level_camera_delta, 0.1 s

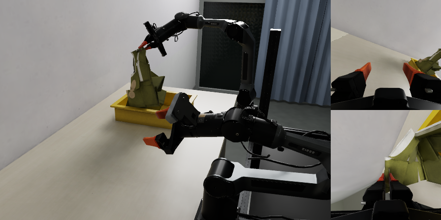R -96 254 1248, -77 47 -43, 49 87 6, 12. L -26 354 699, -86 27 43, 31 -39 86, 88. Camera 596, 0 40 92, 100 -1 0

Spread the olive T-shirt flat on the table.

R527445463480494511488 L498476516520500483493
